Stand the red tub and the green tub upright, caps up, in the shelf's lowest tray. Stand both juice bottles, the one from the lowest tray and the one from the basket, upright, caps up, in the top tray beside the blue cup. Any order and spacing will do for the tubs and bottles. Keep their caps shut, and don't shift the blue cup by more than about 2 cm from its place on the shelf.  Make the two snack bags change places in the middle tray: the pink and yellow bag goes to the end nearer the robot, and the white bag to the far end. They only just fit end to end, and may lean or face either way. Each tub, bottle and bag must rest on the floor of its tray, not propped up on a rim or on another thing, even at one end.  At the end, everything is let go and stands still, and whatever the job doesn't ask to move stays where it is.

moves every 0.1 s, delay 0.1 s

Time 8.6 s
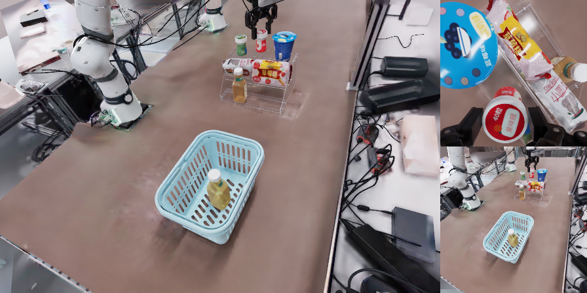C548 R530623516501600499412500453055e415536482

R488492470501522501490
R487497457500526500490
R486498451500528499490
R486501448501529499490
R488503450501528500490
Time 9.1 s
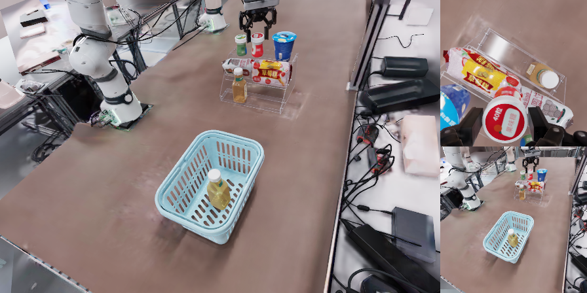C548 R524620495500600499400500495055e407530478

R494511461500524500490
R498517470500521500490
R505531480500515499490
R510540484500510499490
R516551490500510500490
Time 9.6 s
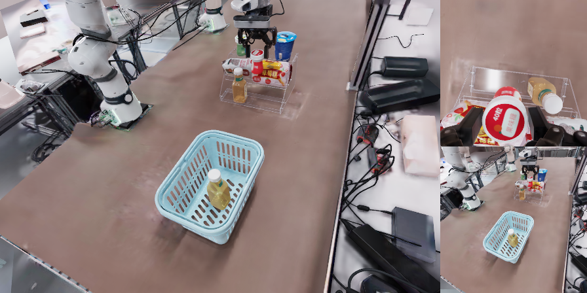C548 R523630477499600500406500533055e407530474

R518555492500511500490
R515553496500506499490
R508549498500502499490
R502538500
R501532499
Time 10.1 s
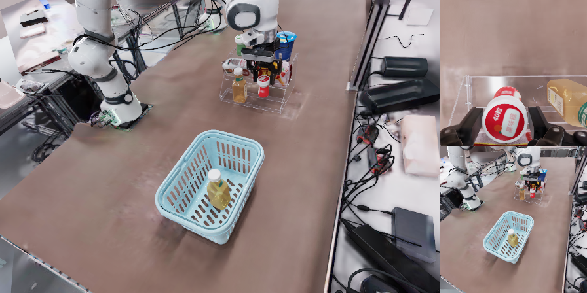C548 R529659474499600500410499544055e419540472

R501523500
R500517499
R501511499
R500510499
R501506499
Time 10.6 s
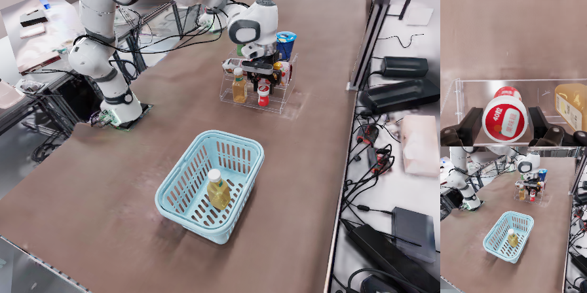C548 R529670474499600501410499544055e423544472

R500502499
R500499498
hold
hold
R500499499499500500514
R500499500499500500508
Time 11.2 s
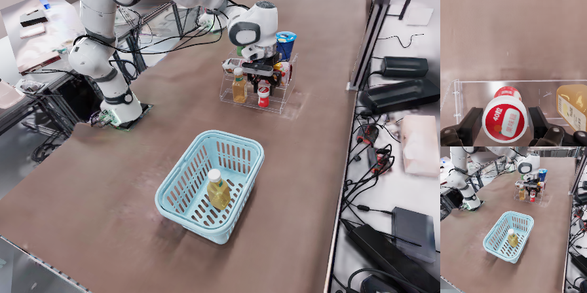C548 R529671474500600500410500545055e423545472

R500499500500500500508
R500499499500500500506
hold
hold
hold
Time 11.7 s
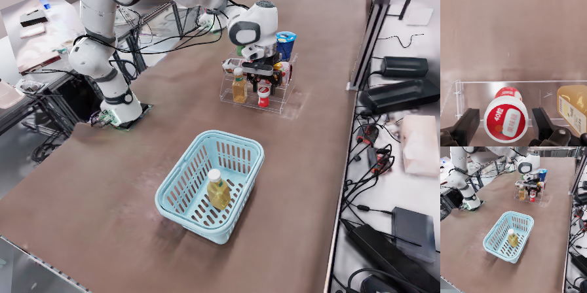C548 R529670474500600500410500545062e423544473

hold
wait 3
R500487500
R500474500
R499453500
R499445500
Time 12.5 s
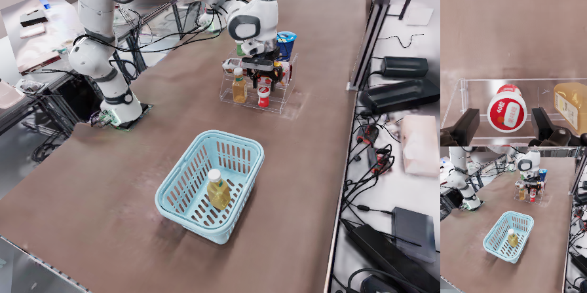C548 R529663474500600500411500545062e421542473

R498446502
R496451502
R488466507
R481475511
R468490520
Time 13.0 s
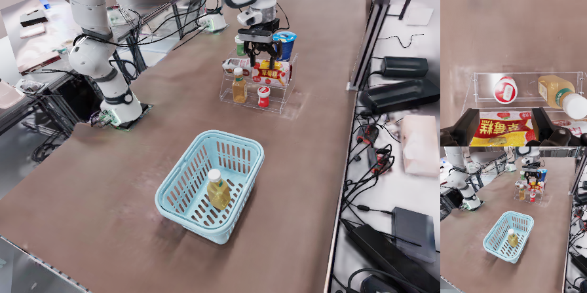C548 R526638475500600500410500544062e410533474

R460498524
R458503524
R462503521
R473503515
R480502512
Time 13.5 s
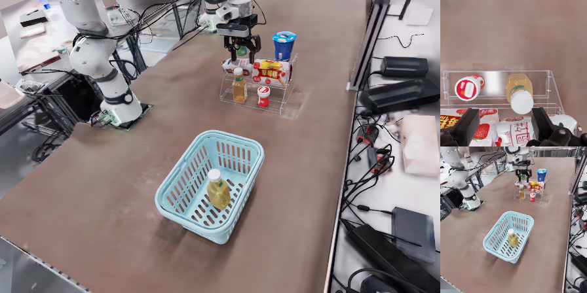C548 R506637486499600500410499544062e396524478

R491501506
R498500502
hold
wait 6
R499512500
R498523500
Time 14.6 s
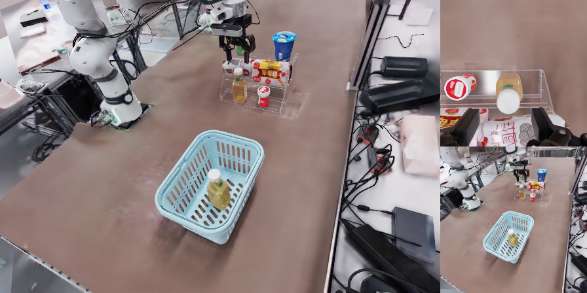C548 R503638489500600500410500545062e392523478

R499529499
R500524499
R500519499
R499519499
R500511499
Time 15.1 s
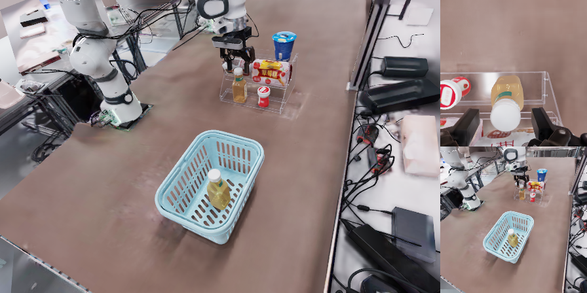C548 R502650489499600500410500545062e397524478

R500503499
R500497499
R499499499
hold
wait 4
R499500500500500500460
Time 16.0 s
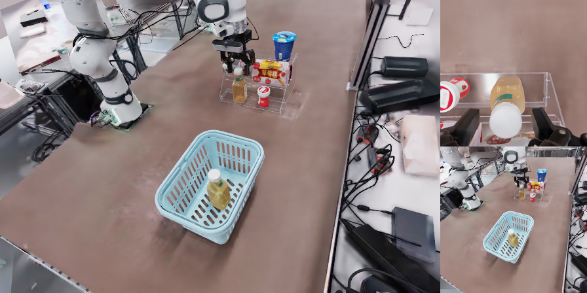C548 R502652489500600500410500545062e398525478

R499500500500500500460
R499500500500500500460
R500500500500500500460
R500500500500500500460
R500500500500500500460
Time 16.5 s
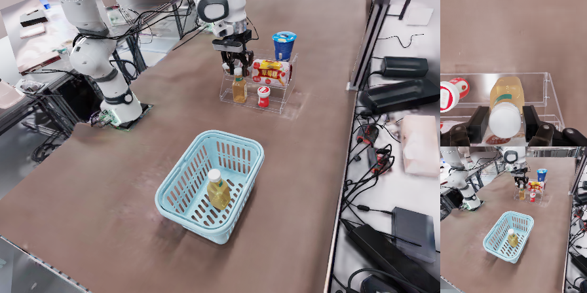C548 R502652489500600500410500545039e398525478

R500500500500500500462
R500500500500500500462
R500500500500500500462
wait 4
R500486499
R500472499
R500449497
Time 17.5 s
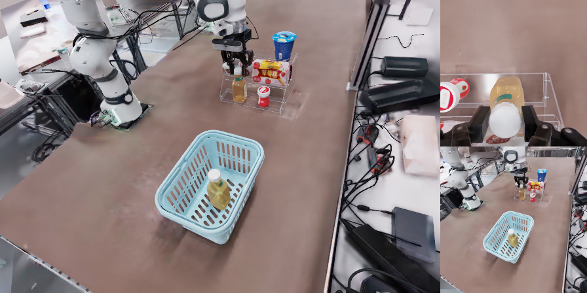C548 R502649488500600499411500545038e396524478

R500439497
R500435495
R501436495
R501438495
R501440495
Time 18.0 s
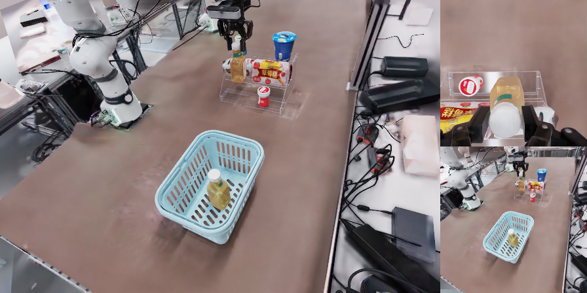C548 R502618486500600499411500545038e386520478

R505451501
R510460507
R519476519501501500490
R525485526500502500490
R533496537500502500490
